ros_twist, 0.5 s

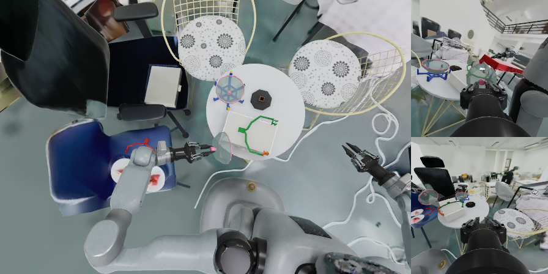R 415 -238 199, 62 60 -50, 70 -72 0, 21. L 290 311 160, 33 -90 -28, -83 -42 37, 23. Camera 221 327 1141, 12 2 -99, 20 -98 0

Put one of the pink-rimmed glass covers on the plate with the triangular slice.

right_twist: {linear: {x: 0.000, y: 0.000, z: 0.000}, angular: {x: 0.00, y: 0.00, z: 0.00}}
right_gripper: {position: 0.021}
left_twist: {linear: {x: -0.010, y: 0.027, z: -0.017}, angular: {x: 0.03, y: 0.04, z: 0.03}}
left_gripper: {position: 0.001}
